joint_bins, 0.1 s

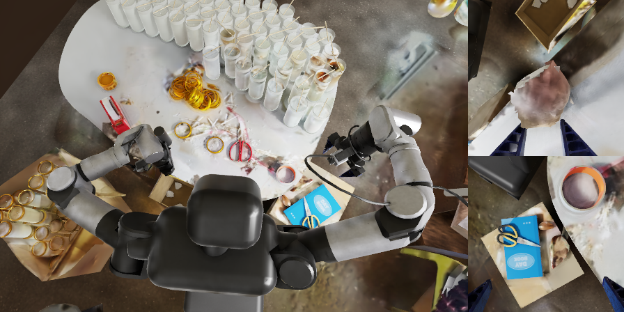R joints 45 -127 -43 -80 43 -88 -34, 317 -395 177, -20 31 -93, 84 54 -1, 102. L joints -46 74 -42 -122 79 85 -79, 312 237 18, 1 -2 -100, 93 38 0, 32. Camera -7 -45 1110, 33 2 -94, 7 -100 1

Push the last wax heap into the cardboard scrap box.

128 128 128 128 128 128 128 255 131 131 130 127 128 127 123 77
